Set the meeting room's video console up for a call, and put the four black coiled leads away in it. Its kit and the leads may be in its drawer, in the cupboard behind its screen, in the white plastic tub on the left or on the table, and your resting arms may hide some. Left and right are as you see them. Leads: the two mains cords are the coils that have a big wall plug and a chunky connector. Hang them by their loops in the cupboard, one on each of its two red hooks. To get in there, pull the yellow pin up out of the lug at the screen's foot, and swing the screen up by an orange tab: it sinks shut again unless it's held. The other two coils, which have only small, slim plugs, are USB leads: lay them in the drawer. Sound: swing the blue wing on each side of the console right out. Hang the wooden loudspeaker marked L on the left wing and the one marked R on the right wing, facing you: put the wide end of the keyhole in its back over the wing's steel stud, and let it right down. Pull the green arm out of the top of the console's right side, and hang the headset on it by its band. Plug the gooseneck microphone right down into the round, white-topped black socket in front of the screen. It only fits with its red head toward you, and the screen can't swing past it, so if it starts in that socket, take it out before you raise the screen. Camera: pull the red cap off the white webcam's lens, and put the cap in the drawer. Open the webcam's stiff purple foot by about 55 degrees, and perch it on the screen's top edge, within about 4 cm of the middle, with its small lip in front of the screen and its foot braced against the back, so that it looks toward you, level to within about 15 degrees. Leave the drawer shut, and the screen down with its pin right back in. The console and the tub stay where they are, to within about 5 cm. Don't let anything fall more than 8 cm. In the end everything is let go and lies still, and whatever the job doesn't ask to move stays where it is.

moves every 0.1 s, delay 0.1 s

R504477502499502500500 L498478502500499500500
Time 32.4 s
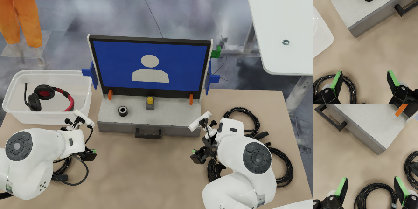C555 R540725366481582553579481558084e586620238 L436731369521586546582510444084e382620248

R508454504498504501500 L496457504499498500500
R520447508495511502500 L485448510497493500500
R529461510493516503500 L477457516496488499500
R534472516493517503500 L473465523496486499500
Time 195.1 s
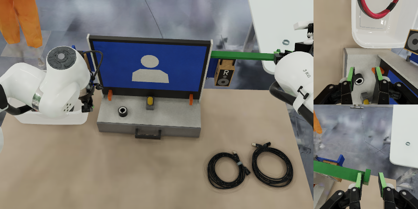C555 R603673423486558580598500517030e589622261 L439711403497595531490468594041e393625275

L475500509493483496500
L476500509493483497500
L475500509493483497500
L476500509493483498500
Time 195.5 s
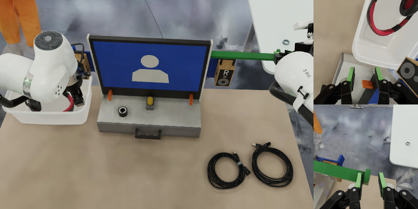C555 R603673423486558580598500517030e589622261 L429711407497598521465479591041e392627280

L476500510493483498500
L475500510493483499500
L475500510493483499500
L475500509493483500500
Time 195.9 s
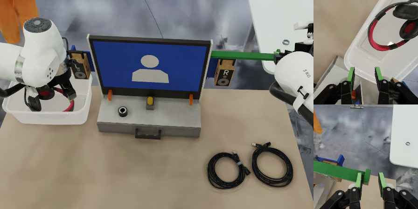C555 R603673423486558580598500517030e589622261 L417712411495600509439490579041e392631288

L475500509493483500500
L475500509493482501500
L475503510493482501500
L477505510493483500500
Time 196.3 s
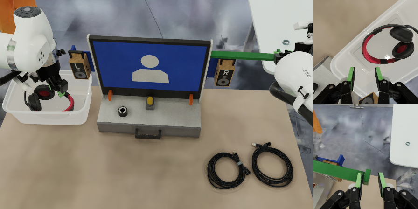C555 R603673423486558580598500517030e589622261 L406712414494600497421497561041e392636296

L487504506496490500500
L497509502499497500500
L504514499
L502518500500499501500e509503502
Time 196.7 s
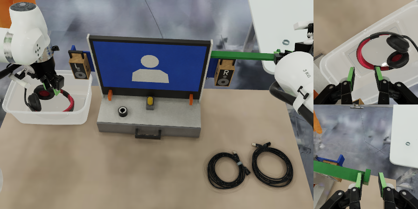C555 R603673423486558580598500517030e589622261 L402715416495600492414500551041e392640302

L499515501e510504503
L502510501499499500500
L501509501
L498508502
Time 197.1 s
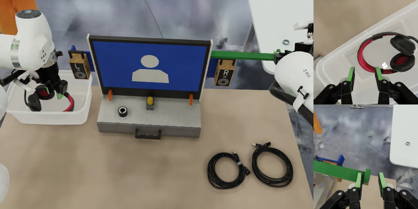C555 R603673423486558580598500517030e589622261 L403720416495599491414500550041e395641302

L500507502
L501508501
L501509501500499501500
L500505501
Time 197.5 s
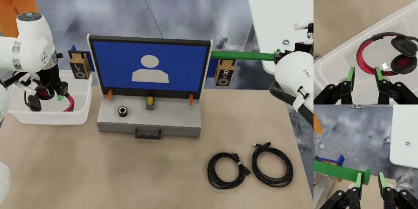C555 R603673423486558580598500517030e589622261 L402723416495599491413500550041e395641303

hold
hold
hold
hold
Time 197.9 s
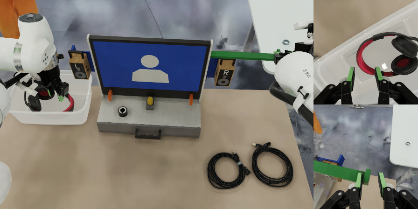C555 R603673423486558580598500517030e589622261 L402724416495599491413500549041e395642303

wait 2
L507514501499499499500
L513528502499498497500
L511524503499498497500
L507521503
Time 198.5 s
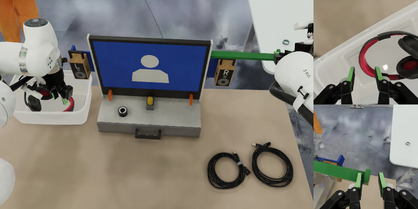C555 R603673423486558580598500517030e589622261 L405731417496599489412502548041e396644305

L508521502499498498500
L508533501
L503532502e512509506
L500517501e511504501
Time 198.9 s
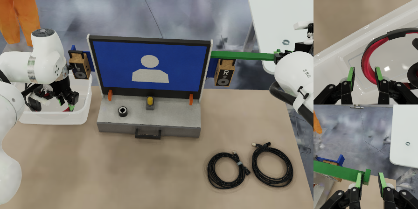C555 R603673423486558580598500517030e589622261 L408742417498599488411504546041e398647308

L501511500
L501514500
L498516501
L500511501
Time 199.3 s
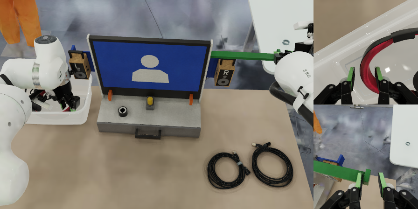C555 R603673423486558580598500517030e589622261 L408748417498599488411504546041e400649309

L501506500
L500506500e508502500
L500507501e509503500
L501508501
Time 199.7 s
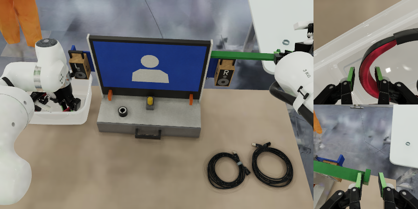C555 R603673423486558580598500517030e589622261 L408751417499599488411504546041e401650310

L501508500
L499504500
hold
hold
